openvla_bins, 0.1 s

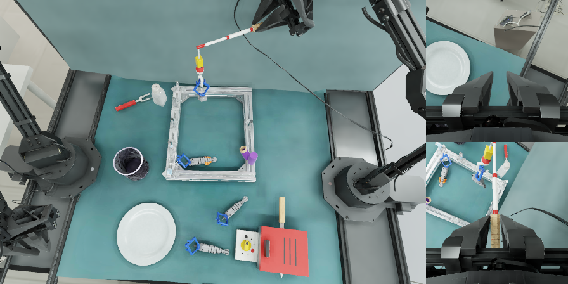R 105 -272 547, -65 31 70, -38 -93 6, 15. L -392 241 534, 18 80 57, -94 31 -13, 19. Camera 802, 1 -36 -93

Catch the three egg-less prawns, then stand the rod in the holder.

129 137 126 124 135 137 0 128 128 128 128 128 128 72
